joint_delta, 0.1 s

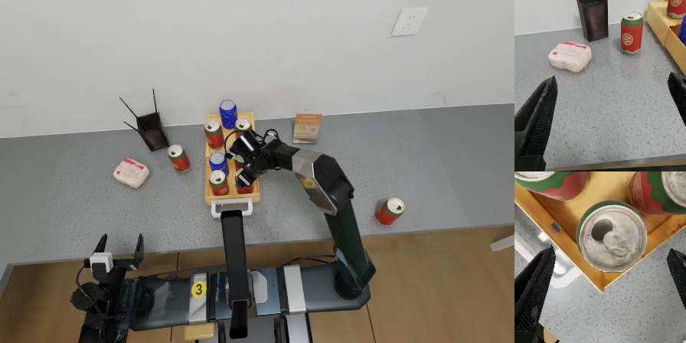R joints 42 117 -93 36 -1 -8, 340 -35 139, 28 31 -91, 75 -66 1, 88. L joints 0 1 -2 -1 -3 4, 128 323 204, 100 -5 -8, -5 -100 -6, 89. Camera -142 -49 978, 51 -2 -86, -8 -100 -2

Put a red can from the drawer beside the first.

R498534539435501500501
